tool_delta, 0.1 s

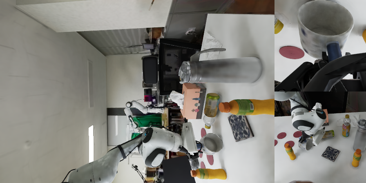R 797 277 115, 53 82 22, -37 -1 93, 34. Camera 386, 97 -7 -25, 7 100 0

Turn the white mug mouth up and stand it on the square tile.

R493481507502494501499
